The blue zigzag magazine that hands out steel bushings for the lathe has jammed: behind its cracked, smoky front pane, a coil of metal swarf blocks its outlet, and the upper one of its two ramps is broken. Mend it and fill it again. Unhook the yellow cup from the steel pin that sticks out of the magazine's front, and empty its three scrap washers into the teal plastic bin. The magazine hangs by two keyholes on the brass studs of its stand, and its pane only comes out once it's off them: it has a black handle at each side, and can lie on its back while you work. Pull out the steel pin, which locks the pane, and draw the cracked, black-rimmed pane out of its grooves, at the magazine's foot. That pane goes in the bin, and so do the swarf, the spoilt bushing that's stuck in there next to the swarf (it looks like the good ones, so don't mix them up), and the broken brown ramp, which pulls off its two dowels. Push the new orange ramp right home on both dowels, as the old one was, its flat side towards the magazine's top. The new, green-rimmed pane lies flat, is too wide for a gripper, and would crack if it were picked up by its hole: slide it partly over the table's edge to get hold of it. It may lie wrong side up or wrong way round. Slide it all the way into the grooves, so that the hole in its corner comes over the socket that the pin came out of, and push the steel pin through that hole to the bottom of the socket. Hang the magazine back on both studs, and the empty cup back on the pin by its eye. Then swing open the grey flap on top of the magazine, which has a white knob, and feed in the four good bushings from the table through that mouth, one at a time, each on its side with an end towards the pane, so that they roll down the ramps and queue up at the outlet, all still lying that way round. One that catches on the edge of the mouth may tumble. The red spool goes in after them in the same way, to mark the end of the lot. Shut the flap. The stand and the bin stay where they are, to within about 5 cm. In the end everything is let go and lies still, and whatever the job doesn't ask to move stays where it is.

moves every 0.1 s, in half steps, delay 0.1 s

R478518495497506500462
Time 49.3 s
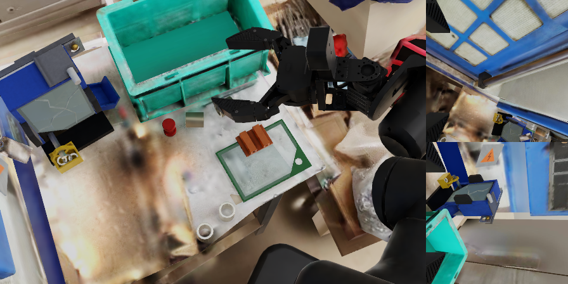C570 R496690352406528520521500598108e610706285 L455625214455582536561499579108e518595125

R452536491493514498462
R436542478490514498467e485510513
R457520481496506501481e507496520
R460528481494504500495
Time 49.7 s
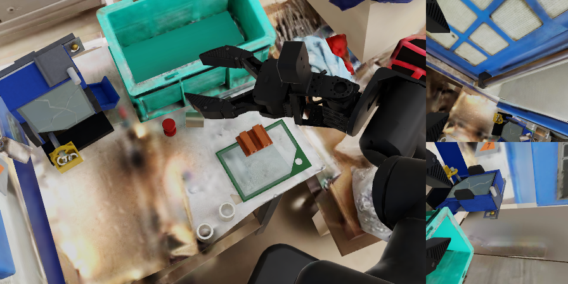C570 R488696351409530528531503595073e607708286 L455625214455582536561499579108e518595125

R453544488492512497500
R438544480490512498500e470516520
R459524483493506501500e494502526
R460526484494506500500
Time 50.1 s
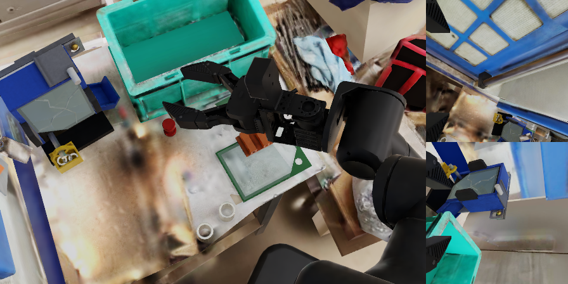C570 R479703349412533534539507592070e603710288 L455625214455582536561499579108e518595125

R451538489493514498500
R438544480492512499500e455520515
R459526483494506500500e485504529
R459528483494506500500
